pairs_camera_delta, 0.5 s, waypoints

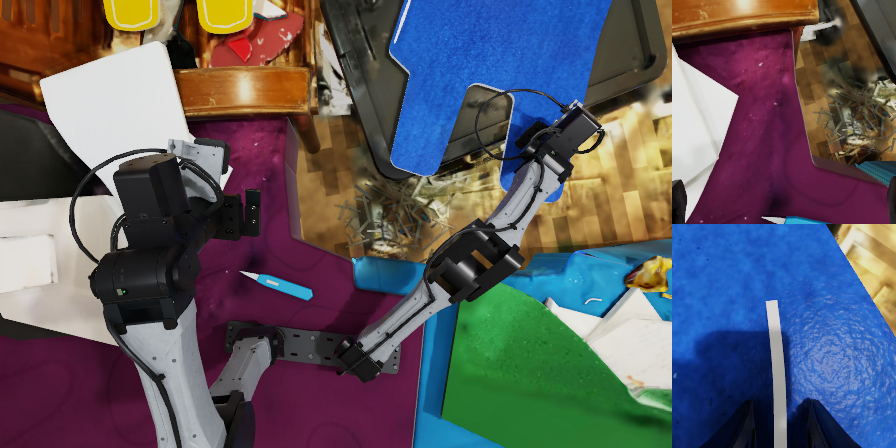R 474 -192 917, 41 -36 84, 75 66 -8, 28. L -171 -47 612, 9 -41 91, 99 10 -5, 98. Camera 916, -5 -7 -100

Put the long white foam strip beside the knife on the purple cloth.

R: position x=+2 y=-3 z=+3 rotation rx=+0.2 ry=+0.2 rz=-0.5 grip=-1 | L: position x=+0 y=+0 z=+0
